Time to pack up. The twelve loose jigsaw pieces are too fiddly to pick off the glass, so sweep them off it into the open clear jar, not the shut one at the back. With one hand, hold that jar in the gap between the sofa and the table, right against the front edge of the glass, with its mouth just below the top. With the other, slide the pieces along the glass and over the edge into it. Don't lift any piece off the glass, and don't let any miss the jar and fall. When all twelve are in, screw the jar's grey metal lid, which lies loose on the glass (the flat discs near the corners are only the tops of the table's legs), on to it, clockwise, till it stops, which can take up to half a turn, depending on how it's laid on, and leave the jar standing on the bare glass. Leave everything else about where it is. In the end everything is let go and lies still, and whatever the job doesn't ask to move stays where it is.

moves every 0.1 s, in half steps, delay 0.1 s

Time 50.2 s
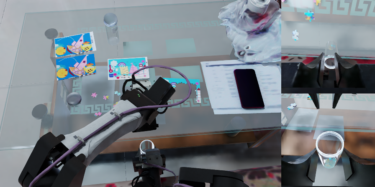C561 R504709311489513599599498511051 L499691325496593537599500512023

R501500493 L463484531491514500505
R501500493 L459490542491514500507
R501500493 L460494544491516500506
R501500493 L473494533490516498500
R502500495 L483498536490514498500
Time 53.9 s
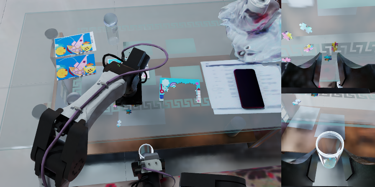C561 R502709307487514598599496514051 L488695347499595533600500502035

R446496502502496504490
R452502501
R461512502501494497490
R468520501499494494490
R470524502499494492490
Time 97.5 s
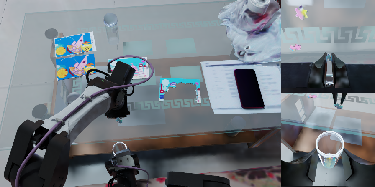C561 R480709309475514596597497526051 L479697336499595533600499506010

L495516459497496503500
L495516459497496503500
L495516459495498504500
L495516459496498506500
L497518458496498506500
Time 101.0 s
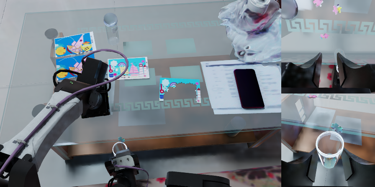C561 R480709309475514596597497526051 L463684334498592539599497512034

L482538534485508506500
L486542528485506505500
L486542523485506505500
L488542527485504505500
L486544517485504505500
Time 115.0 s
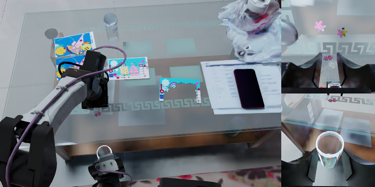C561 R467706306471513595596500529051 L460695345498594533600500506034

R470518502499492494490
R477520508501492493490
R484520513501494493490
R484516513499494494490
R482510514500494496490
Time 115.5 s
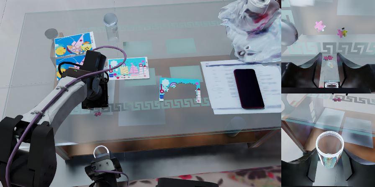C561 R465707306470513594595499531051 L460695345498594533600500506034

R481508512501494497490
R482508514
R484508513
R484508513
R486510513
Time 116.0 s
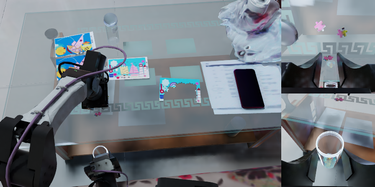C561 R464708306469514594595498532051 L460695345498594533600500506034

R486510513
R490508511
R492502506
R492496501
R493492499
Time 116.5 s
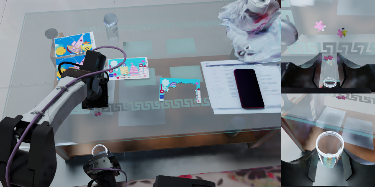C561 R463710307468514594594496533051 L460695345498594533600500506034

R497494499
hold
hold
hold
hold
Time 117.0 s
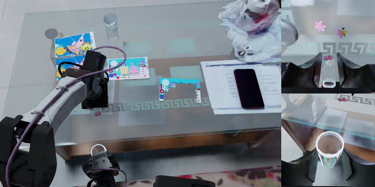C561 R462709307467513593594497534051 L460695345498594533600500506034

hold
R501502502 L497504499500500500476
R502502504 L496510500500500500476
R502502504 L496514500500500500485
R501502506 L497514503
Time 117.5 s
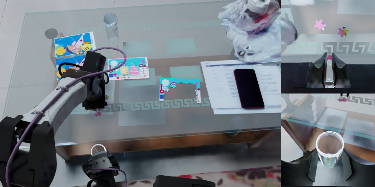C561 R462709307467513593594497534051 L460696344497595532600501506011

R501502506 L498512505
R501502506 L498512505
R500502504 L499514498
R500502504 L499516494
L500516485
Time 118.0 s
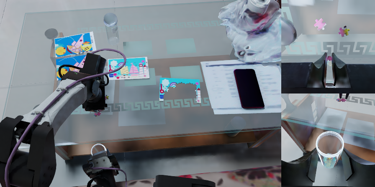C561 R462709308467513593594497533051 L460697343498594533600500506010

L500516476496498500500
L500516465494500501500
L499516457492498501500
L499516448490498502500
L503514446489498500500
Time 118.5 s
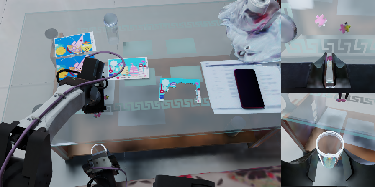C561 R462709308467514593594497534051 L460697341499593536600499507010

L503514446487500501500
L503514446487500501500
L503514446488498503500
L504514444490498502500
L503514442489498500500
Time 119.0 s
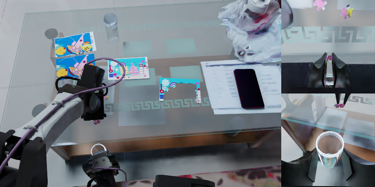C561 R462709308467514593594497534051 L460697335499594535600499506010

L502514445487498501500
L501514447488498503500
L503514446488498503500
L500514441488498503500
L499514442488498503500
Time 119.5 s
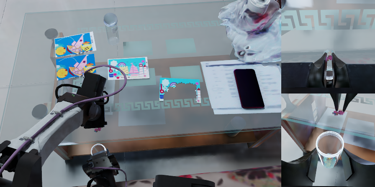C561 R462709308467514593594497534051 L461697328500594535600498506010

L499514442488498503500
L499512444488498503500
L499512444488498503500
L497512443486498504500
L497512443486496504500
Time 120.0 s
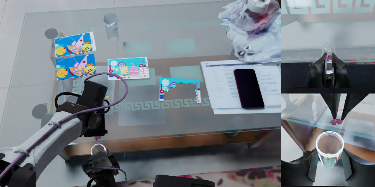C561 R462709308467514593594497534051 L462697321500594534600498506010

L496512441486496504500
L494510441486496504500
L493508444487496506500
L494504446489498505500
L494500452489498505500
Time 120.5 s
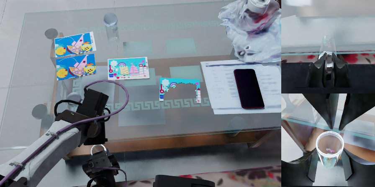C561 R462709308467514593594497534051 L463697314500595532600498506010

L495494463493496505500
L494492472493496505500
L492494477493496505500
L489494481493496505500
L489488485493496505500
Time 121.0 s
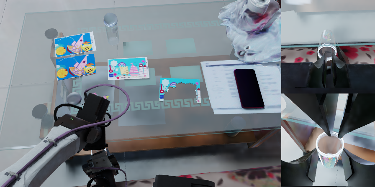C561 R462709308467514593594497534051 L463696310501595531600497506010

L491480489493496505500
L490474507495496504500
L491466526
L490464557500496504511
L483470577500494504511
